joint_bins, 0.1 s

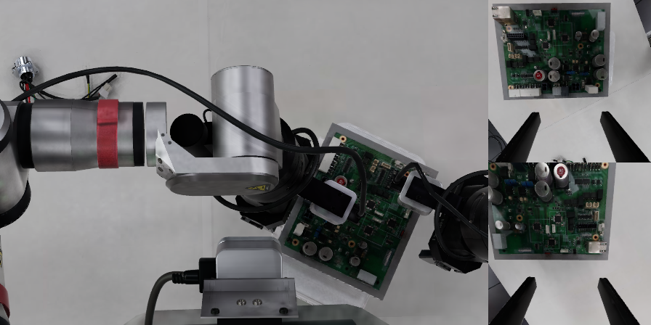R joints 9 -61 6 -137 126 -74 65, 184 -268 182, 9 21 -97, 88 -48 -2, 87. L joints -79 29 -74 -101 -111 -73 -60, 235 -53 193, -14 -21 -97, -88 48 2, 86. Camera 124 2 1175, 15 -1 -99, -4 -100 0

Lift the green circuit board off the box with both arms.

129 128 126 126 127 129 128 255 128 128 127 126 125 128 124 255
